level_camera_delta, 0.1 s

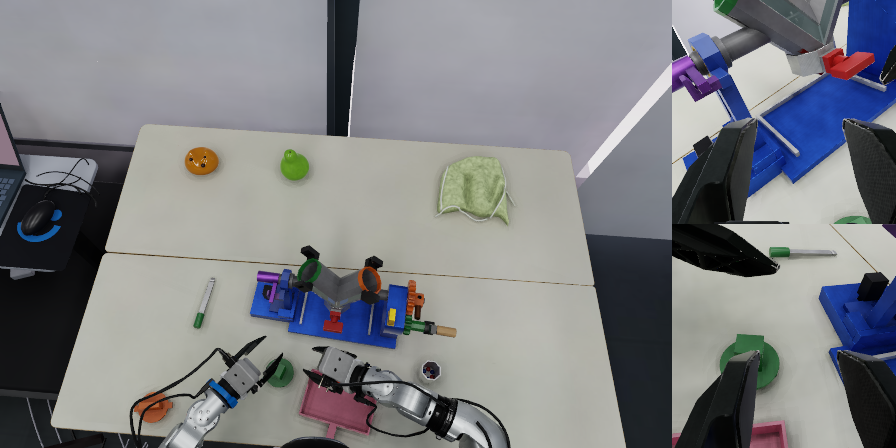R -46 988 216, -82 41 39, 39 -8 92, 40. L -126 968 235, 64 17 75, 70 27 -66, 43. Camera 1109, 0 88 47, 100 0 0

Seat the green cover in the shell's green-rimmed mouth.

R527445515513495512540 L501551469490485490499
